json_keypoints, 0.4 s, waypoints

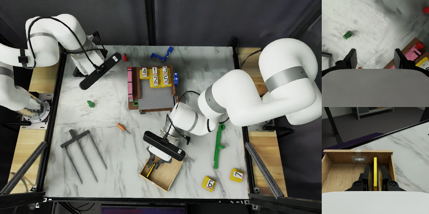R -252 -30 43, -75 43 -49, 50 87 1, 17. L 109 206 211, 0 -2 -100, 70 -71 1, 68. Camera -317 -66 991, 33 1 -94, 1 -100 0
{"right": {"points": [-161.2, -82.6, 102.2, -260.9, -46.8, 42.7, -242.3, -14.2, 42.9]}, "left": {"points": [108.5, 208.3, 331.2, 139.5, 175.1, 211.7, 77.9, 237.8, 210.6]}}

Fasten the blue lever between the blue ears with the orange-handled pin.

{"right": {"points": [-119.2, -134.7, 169.1, -209.7, -107.9, 92.5, -191.5, -74.7, 92.0]}, "left": {"points": [3.2, 158.2, 251.8, 25.2, 138.7, 131.8, -18.8, 177.7, 131.8]}}
